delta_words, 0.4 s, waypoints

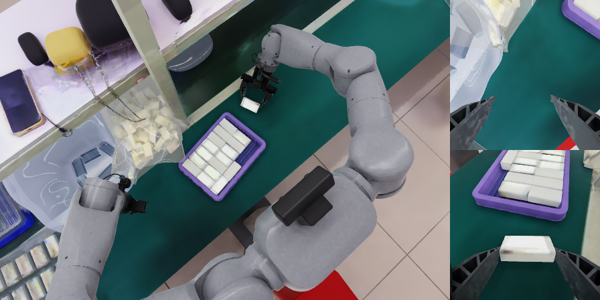R 106 1044 444, -29 79 -55, -89 0 46, 68. L -306 957 41, 0 100 0, 98 0 -19, 82. Camera 1089, 0 97 23, 100 0 0

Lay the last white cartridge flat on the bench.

R down 14 near 2 tipaway 0 close 9 L right 0 tipaway 0 open 1
